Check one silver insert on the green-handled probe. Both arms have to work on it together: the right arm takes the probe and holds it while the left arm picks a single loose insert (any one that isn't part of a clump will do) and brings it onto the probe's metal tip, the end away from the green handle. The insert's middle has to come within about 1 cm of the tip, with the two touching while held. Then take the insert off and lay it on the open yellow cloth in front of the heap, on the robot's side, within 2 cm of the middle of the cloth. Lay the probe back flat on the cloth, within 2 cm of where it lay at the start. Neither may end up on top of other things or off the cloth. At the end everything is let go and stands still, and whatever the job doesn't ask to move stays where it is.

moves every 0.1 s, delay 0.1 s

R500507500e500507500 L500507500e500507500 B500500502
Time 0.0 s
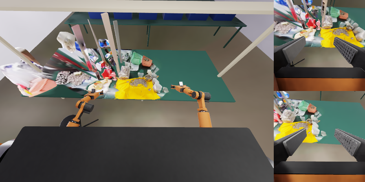C558 R596690391500568574600498502072e602647253 L404699379501566575600500498073e397649240 E500558

R503515500e501514500 L500512500e500514500
R503519500e501516500 L500516500e500516500
R503518499e500517499 L499515501e500517501
R502519499e500518499 L500516501e500518501
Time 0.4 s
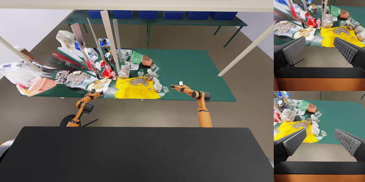C558 R595690391500567574600498502072e602646253 L404699379501567575600500499073e397648240 E500558

R502519499e501518500 L500516501e500518500
R503519499e501517500 L499516500e500517500
R503519500e500517500 L499516500e500517500
R503519500e500518500 L500516501e500518501
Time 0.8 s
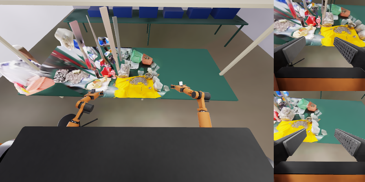C558 R595690391499567574600498502072e602646253 L404700379501567575600500499073e397648240 E500558

R503518499e501518500 L500516501e500518501
R502519499e501518500 L500516500e499518500
R503519500e501517500 L500515500e499517500
R503519500e501517500 L499516501e500518500
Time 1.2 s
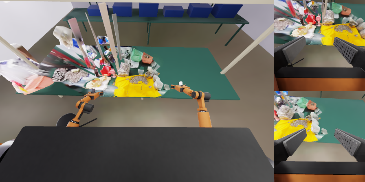C558 R595690391499567574600498502072e602646253 L404700379501567575600500499073e397648240 E500558

R503518499e500518500 L499516501e500518501
R503519499e500518499 L500515500e500518500
R503519500e501517500 L500515500e500518500
R503518500e501517500 L500516501e500518501
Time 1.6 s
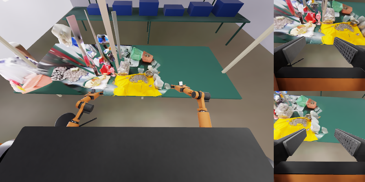C558 R595690391499567574600498502072e602646253 L404700379501567575600500499073e397648240 E500558

R503518499e501518500 L500516501e500518501
R502519499e501518500 L500516501e500518500
R502519500e500517500 L500516501e500517500
R503519500e500517500 L500516500e500517500
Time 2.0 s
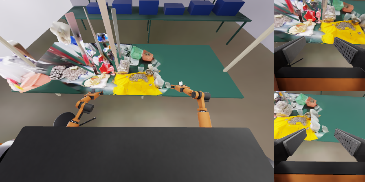C558 R595690391499567574600498502072e602646253 L404700379501567575600500499073e397648240 E500558

R503519499e501518499 L500515500e500518500
R503519499e501518500 L499515500e500518500
R503518499e500518500 L499516501e499518500
R503518500e500517500 L500516501e499518501
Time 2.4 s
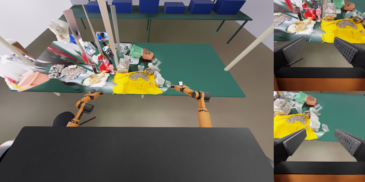C558 R595690391499567574600498502072e602646253 L404700379501567575600500499073e397648240 E500558

R503519500e501517500 L500516500e500518500
R503519499e501517500 L500516500e500518500
R503519499e501518500 L500516501e500518501
R503519500e501518500 L499515501e500518501
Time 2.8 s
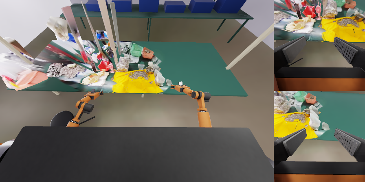C558 R595690391499567574600498502072e602646253 L404700379501567575600500498073e397648240 E500558

R503519500e500517500 L499515501e500517500
R502518500e500517500 L500516500e500517500
R503518499e501518500 L500515500e500518500
R503519499e501518500 L500516501e500518501
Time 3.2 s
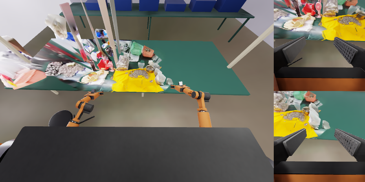C558 R595690391499567574600498502072e602646253 L404700379501567575600500498073e397648240 E500558

R503519499e501518500 L500516501e500518501
R503518500e501517500 L500515501e500517500
R502519500e500517500 L499516500e500517500
R502519499e500518500 L499515500e499518500
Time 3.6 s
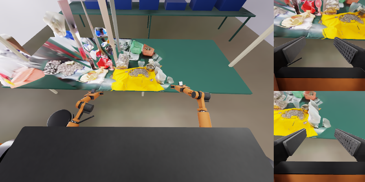C558 R595690391499567574600498502072e602646253 L404700379501567575600500499073e397648240 E500558

R503519499e501518500 L500516501e499518501
R503519500e501518500 L500516501e500518501
R503518500e500517500 L500515501e500518500
R503518500e500518500 L500516500e500518500
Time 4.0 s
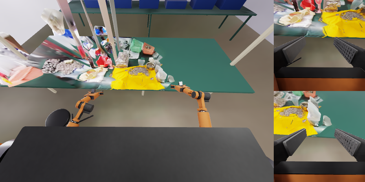C558 R595690391499567574600498502072e602646253 L404700379501567575600500499073e397648240 E500558

R503519499e501518500 L500516500e500518500
R503519499e501518499 L499516501e500518500
R503519499e501517500 L499515501e500517501
R502519499e501517500 L500515501e500517500
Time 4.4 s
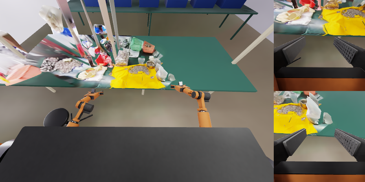C558 R595690391499567574600498502072e602646253 L404700379501567575600500499073e397648240 E500558

R503519500e500517500 L500516500e500518500
R503519500e500518500 L500516500e500518500
R503519499e501518500 L499516500e499518500
R503518499e501518500 L499516501e500518500
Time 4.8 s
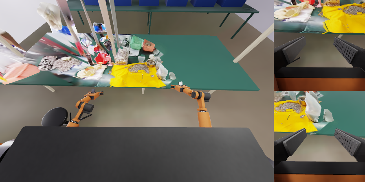C558 R595690391499567574600498502072e602646253 L404700379501567575600500499073e397648240 E500558

R503518500e501517500 L500516501e500518501
R503519500e500517500 L500516500e500517500
R503519499e500518500 L500515500e500517500
R502519499e501518500 L500515501e500518501
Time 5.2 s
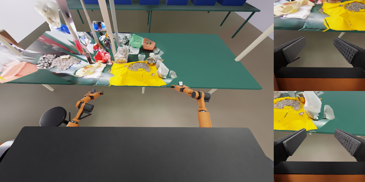C558 R595690391499567574600498502072e602646253 L404700379501567575600500499073e397648240 E500558

R503513500e501512500 L500510501e500512501
R503506500e500505500 L499504500e499506500
R503503499e501503500 L499501500e499503500
R503504499e501504500 L500500501e500504501
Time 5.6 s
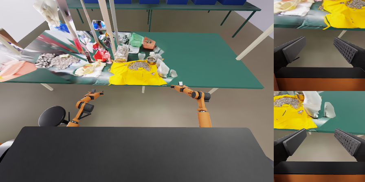C558 R595690392499567574600498502072e602646253 L404700379501567575600500498073e397648240 E500558

R503504500e501505500 L500501501e500505501
R503504500e501506501 L500501501e500506501
R503506499e501505500 L500501501e500505500
R502504499e501504500 L500501500e500504500
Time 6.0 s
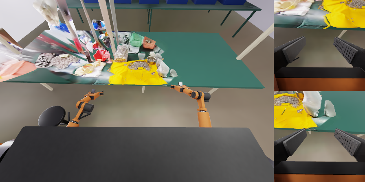C558 R595690391499567574600498502072e602646253 L404700379501567575600500498073e397648240 E500558

R503504499e500505500 L499501500e499505500
R503504499e500506500 L499501501e499506501
R503504500e501504500 L500502501e500504501
R503503500e501503500 Le500503500
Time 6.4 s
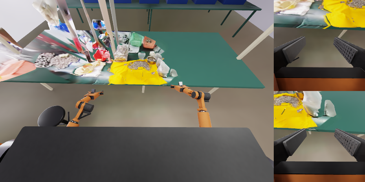C558 R595690391499567574600498502072e602646253 L404700379501567575600500498073e397648240 E500558

R503504500e501504500 L500500500e500504500
R503504500e501505500 L500501500e500505500
R503503499e501505500 Le499505501
R502503499e501503500 Le499503501
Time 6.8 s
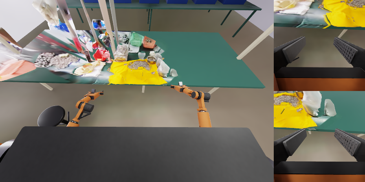C558 R595690391499568574600498502072e602646253 L404700379501566575600500498073e397648240 E500558

R502501499e501501500 L499498501e500501501
R503501500e500501500 Le500501501
R503502500e500500500 Le500501500
R502501499
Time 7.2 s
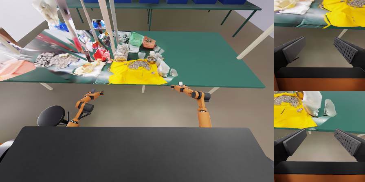C558 R595690391500567574600498502072e602646253 L404699379501567575600500498073e397648240 E500558

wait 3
R496501498499498498478 L502501498499500500476
R493501496498495495478 L504501495498499499477
R480501487495486486485 L511499485495498498484
R469502479492478478500 L518499477492498498500
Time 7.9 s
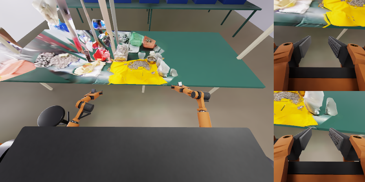C558 R593691389499570572599491509048e602646254 L406699377501569573600499499047e398648239 E500558

R462502476490473475500 L522500472489497497500
R458501474490470474500 L523499469488496497500
R457501473489468475500 L524498469489496497500
R456501473489466476500 L525498469489496497500
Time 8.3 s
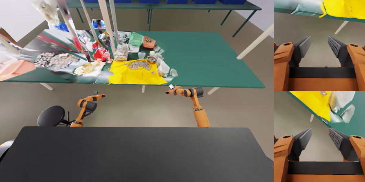C558 R576692378500580560576461552048e604645259 L415698364501579561600496504048e406649239 E500558

R457501474489466478500 L525498468488496497500e512500504
R457501473489466480500 L524498469488496497500e506500506
R457500473490464482500 L523498469489497498500
R457501473489463483500 L522499468489496499500
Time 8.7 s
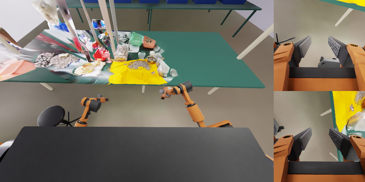C558 R557693366500589545522456587048e602642271 L425698350501589546599493511048e413649240 E500558

R456501473489462484500 L525499469488496498500e510499509
R455500474489462486500 L525498469488495498500e503500511
R456500474489462488500 L524497469489496499500
R456500473489461490500 L523498469489496499500
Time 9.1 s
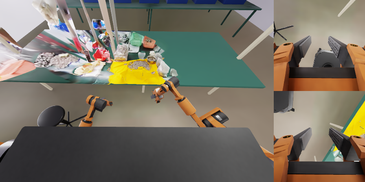C558 R538693354500596529459473587048e596636283 L436697336500596529598494519048e419648244 E500558

R457501473490460492500 L524498469489495499500e508499510
R456500473490460493500 L525498469488495499500e502499512
R457500473490462494500 L522498470489497500500
R459500475490463496500 L522498471490496500500
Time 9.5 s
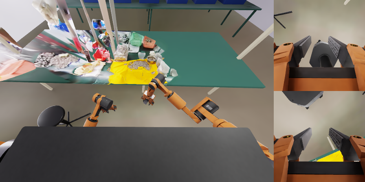C558 R519694342500599513413493549048e585630294 L446696322500599512596497528048e424647247 E500558

R468500480492471498500 L518498477492497500500e503499508
R475500485494479499500 L514499483494498499500e492501511
R485500491496487500500 L506500491496499500500
R493500496498495500500 L503500496
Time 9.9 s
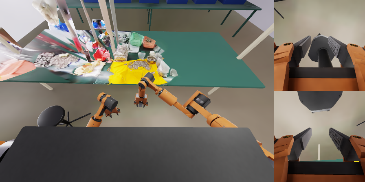C558 R507694333500600501401500510048e575625299 L452695313500600501595500532048e427646249 E500558

R498501499e495503496 Le491502506
Re497504495 Le489502506
hold
hold
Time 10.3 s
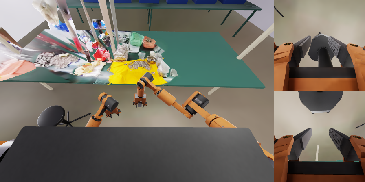C558 R506694333500600501400500507048e573624298 L453695312500600500595500532048e425647251 E500558

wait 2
B505500500
B510499500
B514499500
B518498500
B519498500
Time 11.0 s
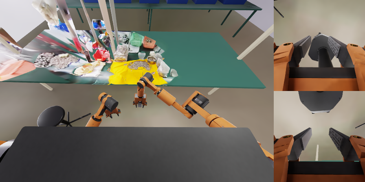C558 R506694333500600501400500507048e573624298 L453695312500600500595500532048e425647251 E500558

B520498500
B520497500
B520497500
B520497500
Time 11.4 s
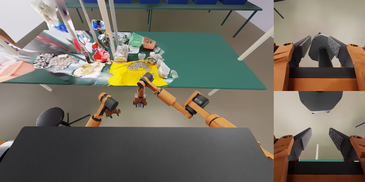C558 R506694333500600501400500507048e573624298 L453695312500600500595500532048e424647251 E500558

B520497500
B520497500
B520497500
B520497500
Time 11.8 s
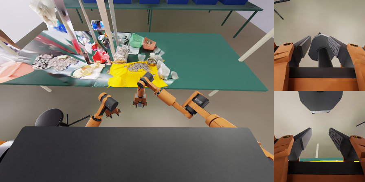C558 R506694333500600501400500507048e573624298 L453695312500600500595500532048e425647251 E500558

B520497500
B520497500
B520497500
B520497500
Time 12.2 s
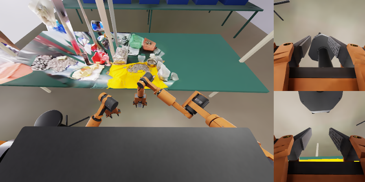C558 R506694333500600501400500507048e573624298 L453695312500600500595500532048e425647251 E500558

B520497500
B520497500
B520497500
B520497500
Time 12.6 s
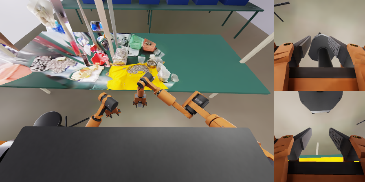C558 R506694333500600501400500507048e573624298 L453695312500600500595500532048e425647251 E500558

B520497500
B520497500
B520497500
B520497500
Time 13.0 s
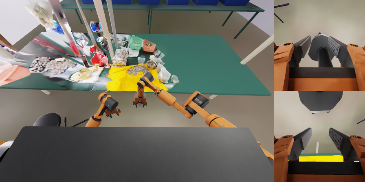C558 R506694333500600501400500507048e573624298 L453695312500600500595500532048e425647251 E500558

B520497500
B520497500
B520498500
B520498500
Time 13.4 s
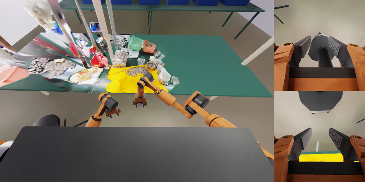C558 R506694333500600501400500507048e573624298 L453695312500600500595500532048e425647251 E500558

B520497500
B520497500
B519497500
B519497500
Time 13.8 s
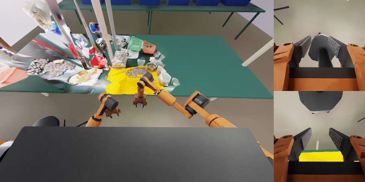C558 R506694333500600501400500507048e573624298 L453695312500600500595500532048e425647251 E500558

B519497500
B520497500
B520497500
B520497500
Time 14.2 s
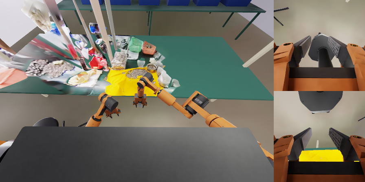C558 R506694333500600501400500507048e573624298 L453695312500600500595500532048e425647251 E500558

B520497500
B520497500
B520497500
B520497500
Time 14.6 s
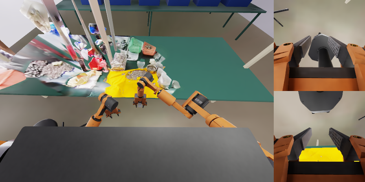C558 R506694333500600501400500507048e573624298 L453695312500600500595500532048e425647251 E500558

B520497500
B520497500
B520497500
B520497500
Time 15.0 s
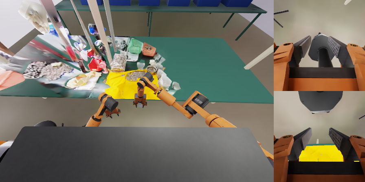C558 R506694333500600501400500507048e573624298 L453695312500600500595500532048e425647251 E500558

B520497500
B520497500
B520497500
B520497500
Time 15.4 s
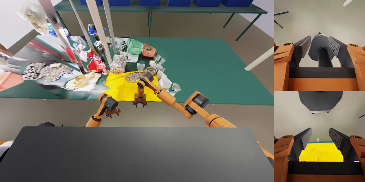C558 R506694333500600501400500507048e573624298 L453695312500600500595500532048e425647251 E500558

B520497500
B520497500
B520497500
B520497500
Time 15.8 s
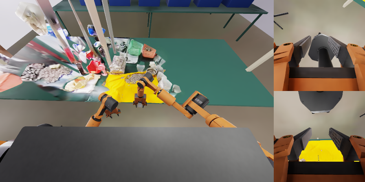C558 R506694333500600501400500507048e573624298 L453695312500600500595500532048e425647251 E500558

B520497500
B520497500
B520497500
B520497500
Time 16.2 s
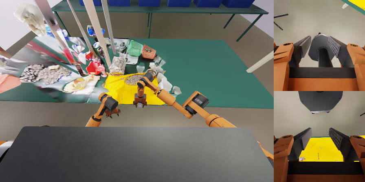C558 R506694333500600501400500507048e573624298 L453695312500600500595500532048e425647251 E500558

B520497500
B520497500
B520497500
B519498500
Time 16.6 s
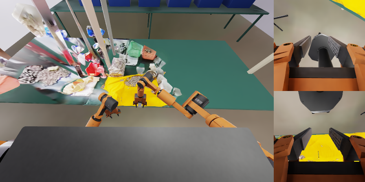C558 R506694333500600501400500507048e573624298 L453695312500600500595500532048e424647251 E500558

B519498500
B519497500
B520497500
B520497500
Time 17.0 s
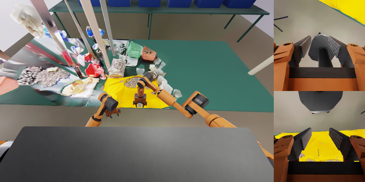C558 R506694333500600501400500507048e573624298 L453695312500600500595500532048e424647251 E500558

B520497500
B520497500
B520497500
B520497500
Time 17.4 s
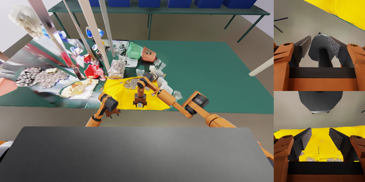C558 R506694333500600501400500507048e573624298 L453695312500600500595500532048e425647251 E500558

B520497500
B520497500
B520497500
B520497500
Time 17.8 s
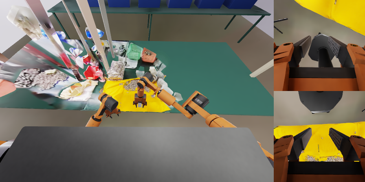C558 R506694333500600501400500507048e573624298 L453695312500600500595500532048e425647251 E500558

B520497500
B520497500
B520497500
B520497500
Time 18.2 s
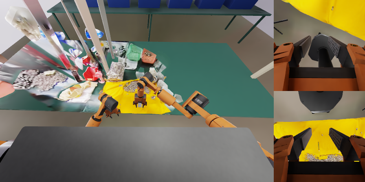C558 R506694333500600501400500507048e573624298 L453695312500600500595500532048e425647251 E500558

B520497500
B520497500
B520497500
B520497500
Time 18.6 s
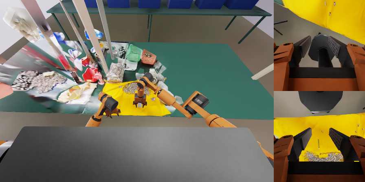C558 R506694333500600501400500507048e573624298 L453695312500600500595500532048e425647251 E500558

B520497500
B520497500
B520497500
B520497500
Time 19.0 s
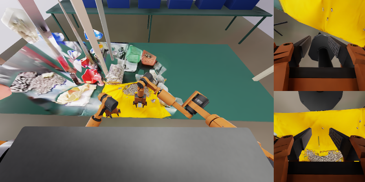C558 R506694333500600501400500507048e573624298 L453695312500600500595500532048e425647251 E500558

B520497500
B520497500
B520497500
B520497500
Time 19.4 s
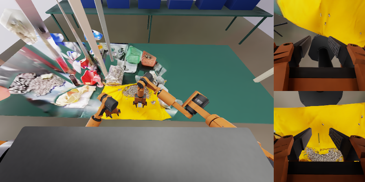C558 R506694333500600501400500507048e573624298 L453695312500600500595500532048e425647251 E500558

B520497500
B520497500
B520497500
B520497500
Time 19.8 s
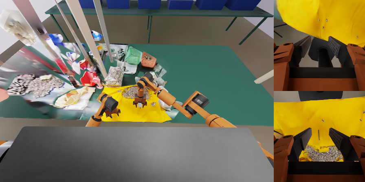C558 R506694333500600501400500507048e573624298 L453695312500600500595500532048e425647251 E500558

B519497500
B519497500
B519497500
B520497500
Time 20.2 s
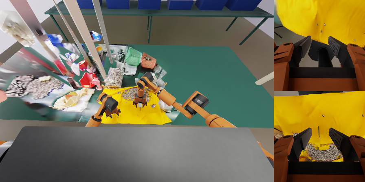C558 R506694333500600501400500507048e573624298 L453695312500600500595500532048e424647251 E500558

B515498500
B510498500
B506499500
hold
